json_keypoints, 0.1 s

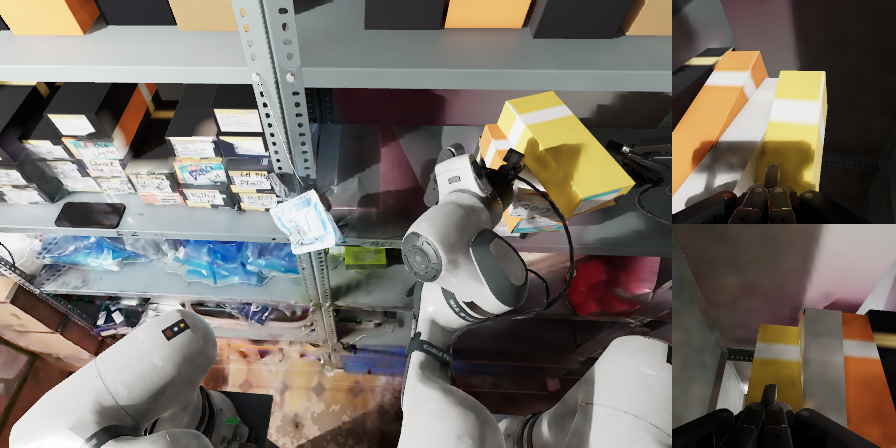R 516 -456 216, 59 81 -4, 5 -9 -100, 0. L 452 -266 217, 77 -57 -29, 25 -15 96, 0. Camera -93 11 806, 55 7 -83, 9 -100 -3
{"right": {"points": [445.9, -552.7, 221.1, 516.0, -454.9, 226.0, 517.0, -456.6, 206.1]}, "left": {"points": [360.4, -197.3, 251.3, 455.0, -267.6, 226.3, 450.0, -264.5, 206.9]}}

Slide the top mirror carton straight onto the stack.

{"right": {"points": [458.5, -533.1, 219.4, 523.4, -432.0, 228.2, 524.7, -433.1, 208.2]}, "left": {"points": [378.6, -211.4, 251.9, 473.9, -281.3, 229.0, 469.1, -278.6, 209.6]}}
